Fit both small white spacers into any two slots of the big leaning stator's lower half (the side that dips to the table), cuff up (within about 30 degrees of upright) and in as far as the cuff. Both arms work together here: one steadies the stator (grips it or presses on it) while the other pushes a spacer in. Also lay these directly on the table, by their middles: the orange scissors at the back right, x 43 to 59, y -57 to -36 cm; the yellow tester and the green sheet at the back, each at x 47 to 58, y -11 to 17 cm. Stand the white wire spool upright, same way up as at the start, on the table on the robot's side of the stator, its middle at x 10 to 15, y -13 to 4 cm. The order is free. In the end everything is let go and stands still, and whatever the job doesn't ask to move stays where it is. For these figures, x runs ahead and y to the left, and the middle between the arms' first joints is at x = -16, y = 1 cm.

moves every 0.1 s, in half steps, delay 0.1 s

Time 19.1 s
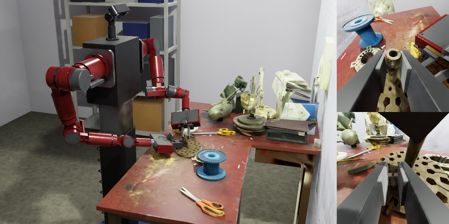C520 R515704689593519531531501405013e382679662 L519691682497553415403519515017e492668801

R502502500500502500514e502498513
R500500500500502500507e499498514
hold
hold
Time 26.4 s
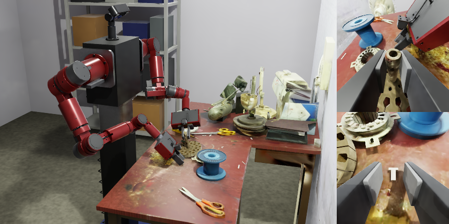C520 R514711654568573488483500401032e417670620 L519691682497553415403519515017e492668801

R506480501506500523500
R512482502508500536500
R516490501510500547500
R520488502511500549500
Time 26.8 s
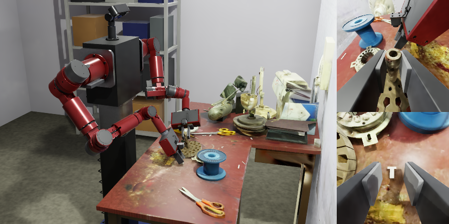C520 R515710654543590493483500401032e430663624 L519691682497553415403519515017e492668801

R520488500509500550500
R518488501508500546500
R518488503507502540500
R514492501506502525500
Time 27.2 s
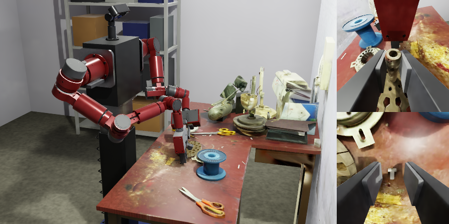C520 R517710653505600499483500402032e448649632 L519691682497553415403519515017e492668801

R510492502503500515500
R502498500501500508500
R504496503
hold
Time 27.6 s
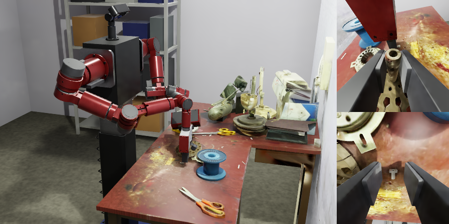C520 R518709654500600500483501402032e453644636 L519691682497553415403519515017e492668801

hold
hold
R500508498500500500494
R500516498500502500494
R500524498
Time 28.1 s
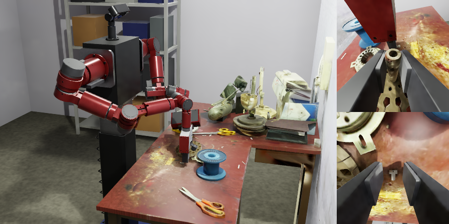C520 R518711653500600501482501402027e453644637 L519691682497553415403519515017e492668801

R500528500
R498520500
R498510500
R500504500500500500482
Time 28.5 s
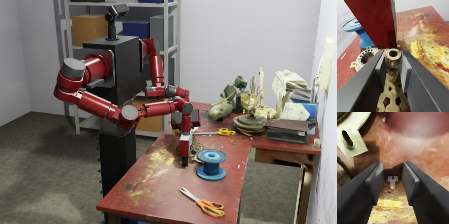C520 R518715653500600501482501402027e453645638 L519691682497553415403519515017e492668801

R500502500500500500482
hold
hold
R500494500e497508506
R500488500500500500506e497508506
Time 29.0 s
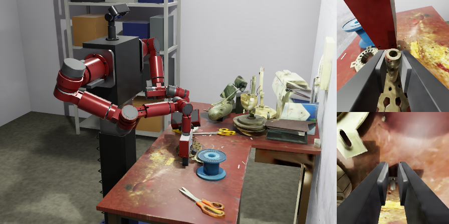C520 R518714653500600500482500402013e453645638 L519691682497553415403519515017e492668801

R499480506
R500470502
R502476498
R502484498
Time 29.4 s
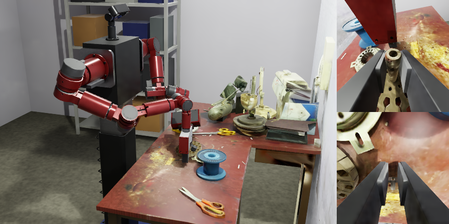C520 R518709653500600500482500402013e453645638 L519691682497553415403519515017e492668801

R500492500
hold
hold
hold
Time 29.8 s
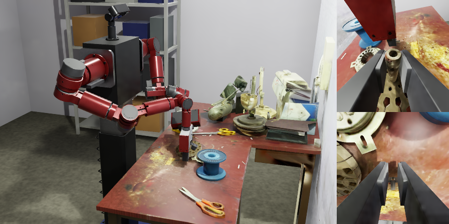C520 R518708653501600500482500402013e452646636 L519691682497553415403519515017e492668801

R498496502499500496500
R495490503499498492500
R487488506501496482500
R482486509501496472500
R475490514501496464500
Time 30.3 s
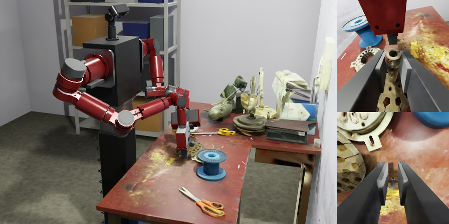C520 R516704656519598500485503401013e442656631 L519691682497553415403519515017e492668801

R470490519500494455500
R467490526499492451500e393580484
R468492533499492449500e383574493
R470496539501492449500
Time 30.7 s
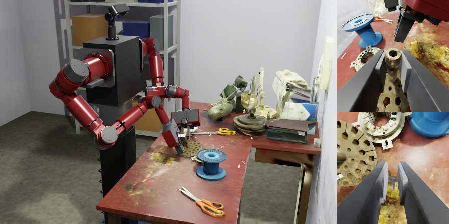C520 R512700661553585502491507401013e425668627 L519691682497553415403519515017e492668801

R477496536501492451500
R485502536500494457500
R493504535499494461500
R500506535499494463500
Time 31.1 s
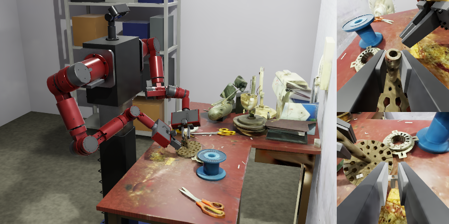C520 R511697669580559506500509400013e405676626 L519691682497553415403519515017e492668801

R505508529498494465500
R508512524498494469500
R509514518497496471500
R509514516498498475500e469508527
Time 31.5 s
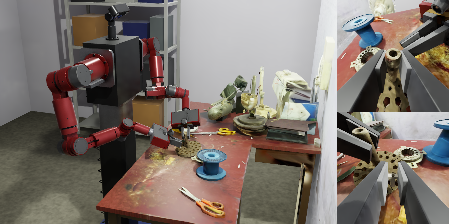C520 R514697675594533509507507401013e394678629 L519691682497553415403519515017e492668801

R510516512500498480500e481506525
R508518510499498482500
R509520508499498486500
R507514505500498490500
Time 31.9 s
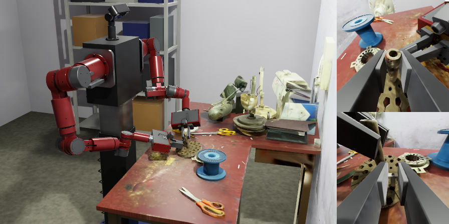C520 R516701678597520510509507401013e392679631 L519691682497553415403519515017e492668801

R504510503499500494500
R502506500
hold
hold
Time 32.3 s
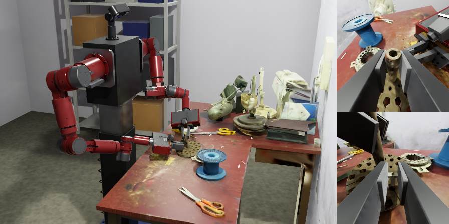C520 R516702678598519510509506401013e394679630 L519691682497553415403519515017e492668801

hold
R500502502
R500504502
R499508504
R499512504498498500500
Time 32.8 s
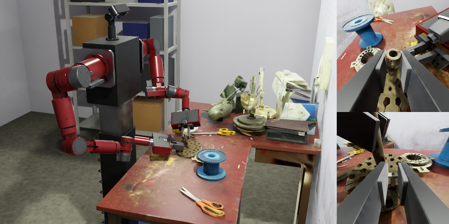C520 R516703678598519510509506401013e394679630 L519691682497553415403519515017e492668801

R502512502
R502512500
R500508500
R500506500
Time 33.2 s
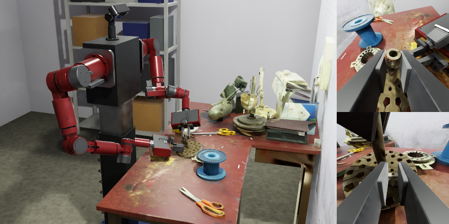C520 R517705678598519511510505401013e395679630 L519691682497553415403519515017e492668801

R500504500500500500514
R500500500500500500507
hold
hold
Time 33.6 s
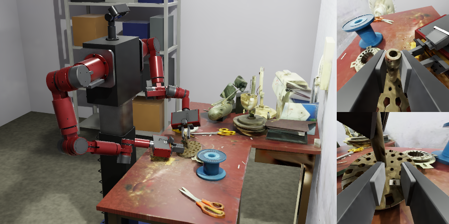C520 R517705678598519511510505401021e395679630 L519691682497553415403519515017e492668801

hold
hold
R498496500
R496494499
R494494497
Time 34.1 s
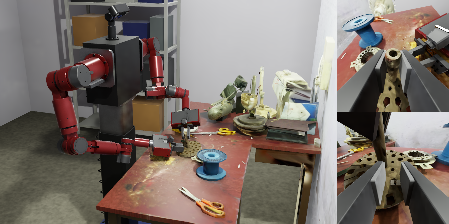C520 R516704679598518511510505401021e395679630 L519691682497553415403519515017e492668801

R494494497
R498496498500500500487
R500498498500500500487
R500500500
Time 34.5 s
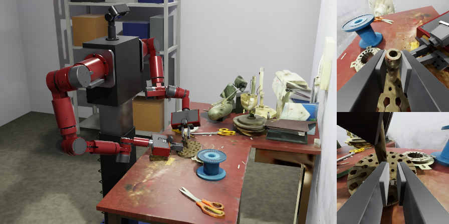C520 R515704678598519511510505401007e394679630 L519691682497553415403519515017e492668801

R500502500
R500506500
R502508500
R502506500
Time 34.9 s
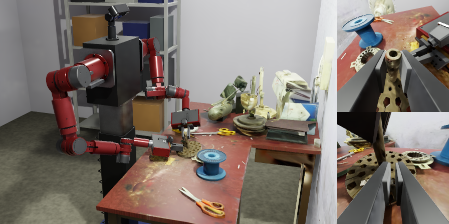C520 R516705678598519511510505401007e394679630 L519691682497553415403519515017e492668801

R502504500
hold
hold
hold
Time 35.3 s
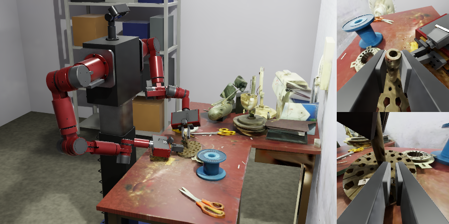C520 R516705678598518511510505401007e394679630 L519691682497553415403519515017e492668801

hold
R496494501
R494488499
R476474489 L500500500500500500526
R458462484 L500500500500500500526
R440460471502502500540 L502494513502500500512
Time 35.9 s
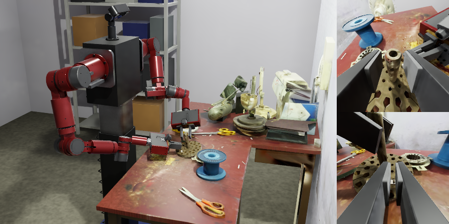C520 R509698676598518511510506401015e386678627 L519691683497553415403519515043e492668802

R428458460502502500540 L502488523
R435466457500500502533 L503486549514506499500
R446474460500500502512 L504488576529514499500
R467484471 L514504592543522496536
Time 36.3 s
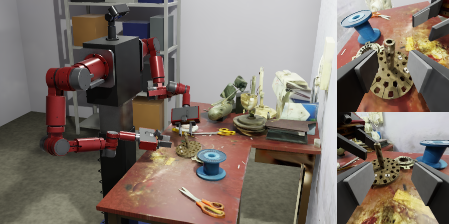C520 R497691669598518511510506401057e375675622 L519689693491563423404516524043e498666803

R482492485 L520524603558526494536
R491496492 L521540587558526494518
R497500495 L516552568552524495500
L509540538533516496500
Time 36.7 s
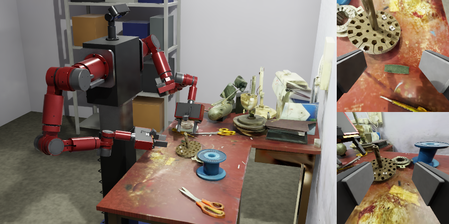C520 R495690667598519511510506401057e371673619 L521699713481590460412502547079e509656802

L506526513517508497500
L501512506508504499500e493496484
Le491504492
L496500497
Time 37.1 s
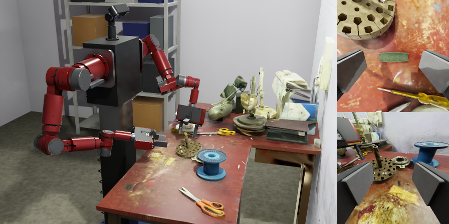C520 R495690667598519511510506401057e371673619 L522702715481593468414500550079e510652798

hold
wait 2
L500510498
L498520498
L494532497
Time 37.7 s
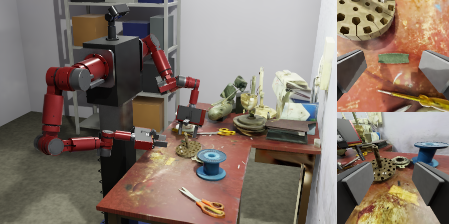C520 R495690667598519511510506401057e371673619 L522705715481593468413500550079e509653798

L495542495
L495536495
L494528497e483512495
L498516500e485512495
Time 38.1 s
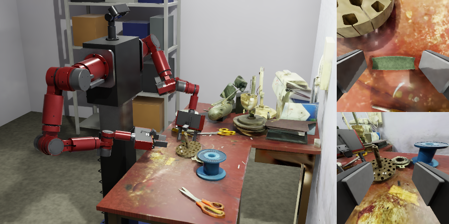C520 R495690667598519511510506401057e371673619 L521712714482593468414500550079e508654797

L496506497
L498502498500500500481
L500502500500500500481
L500502500500500500493
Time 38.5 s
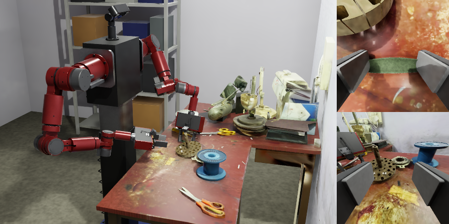C520 R495690667598519511510506401057e371673619 L521713714481593468414500550066e506655797

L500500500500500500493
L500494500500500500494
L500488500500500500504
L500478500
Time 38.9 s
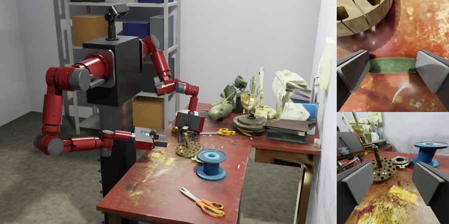C520 R495690667598519511510506401057e371673619 L521712714481593468414500551066e506655797

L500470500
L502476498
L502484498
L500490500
